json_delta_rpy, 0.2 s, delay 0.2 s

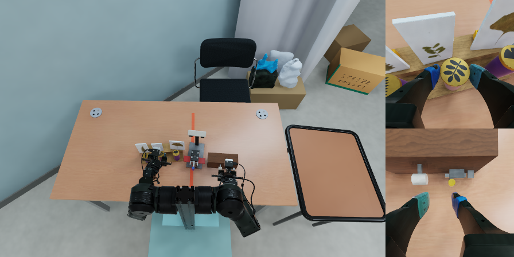R 240 -205 79, 57 -3 -82, -7 -100 -1, 29. L 349 176 82, 81 -14 -57, -17 -99 1, 40. Camera -179 -37 1311, 50 2 -87, 1 -100 -1

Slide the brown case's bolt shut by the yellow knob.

{"right": {"position": {"x": -1.0, "y": -4.8, "z": -1.3}}, "left": {"grip": 0.00}}
